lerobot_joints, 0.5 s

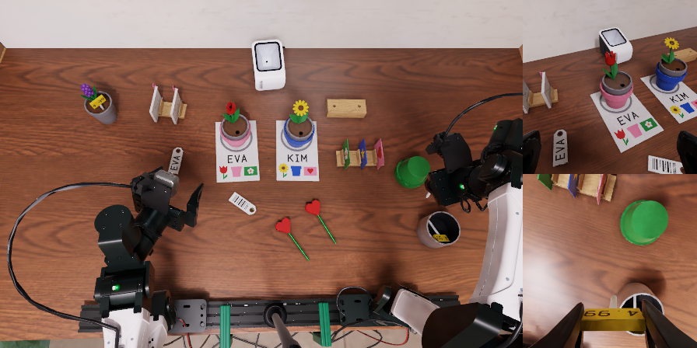R joints -26 77 72 -70 -10 -41, 254 -345 212, 28 5 -96, 28 -96 4, 38. L joints 6 33 20 -9 30 11, 266 194 217, 86 -39 -33, -42 -91 -1, 91. Camera 32 51 926, 33 -3 -94, -2 -100 3
{"right_j1.pos": -26.2, "right_j2.pos": 77.3, "right_j3.pos": 71.7, "right_j4.pos": -70.3, "right_j5.pos": -9.9, "right_j6.pos": -41.0, "right_grip.pos": 41, "left_j1.pos": 6.3, "left_j2.pos": 32.8, "left_j3.pos": 20.4, "left_j4.pos": -9.5, "left_j5.pos": 29.6, "left_j6.pos": 11.3, "left_grip.pos": 99}

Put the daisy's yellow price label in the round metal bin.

{"right_j1.pos": -40.7, "right_j2.pos": 79.6, "right_j3.pos": 69.6, "right_j4.pos": -72.7, "right_j5.pos": -9.8, "right_j6.pos": -58.8, "right_grip.pos": 0, "left_j1.pos": 6.3, "left_j2.pos": 32.8, "left_j3.pos": 20.4, "left_j4.pos": -9.5, "left_j5.pos": 29.6, "left_j6.pos": 11.3, "left_grip.pos": 100}
